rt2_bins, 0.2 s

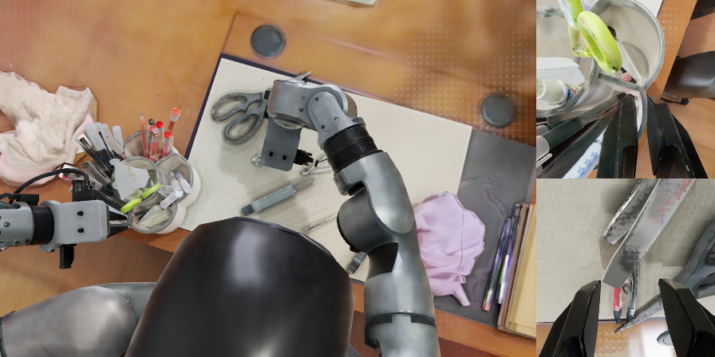R 323 54 25, 21 4 -98, -5 100 3, 39. L 67 231 81, 26 -56 -79, -92 -38 -3, 7. Camera 103 15 705, 16 5 -99, 33 -94 0

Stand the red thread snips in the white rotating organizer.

0 127 127 128 128 127 128 137 128 128 128 128 128 128 237
